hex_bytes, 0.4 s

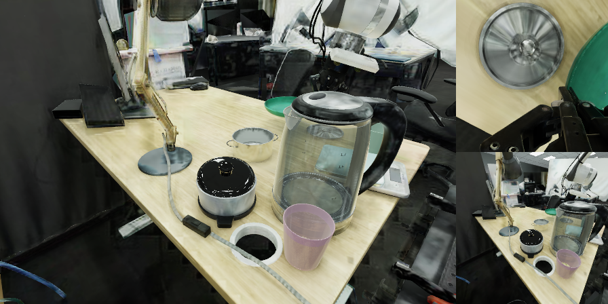R 304 260 780, -27 96 2, -96 -27 6, 3. Camera 349, -1 49 87, 100 2 0

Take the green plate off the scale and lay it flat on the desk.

55F8568F97F2836740FF8
